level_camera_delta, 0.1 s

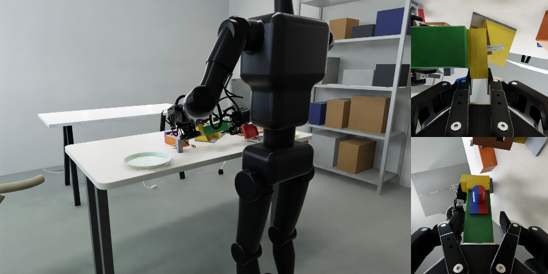R 73 263 1345, -88 25 -41, 31 95 -8, 68. L -26 250 1331, 28 28 92, -93 31 19, 22. Camera 369, 0 23 97, 100 0 0

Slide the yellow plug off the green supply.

R483503491500500500499 L500500500500500500478
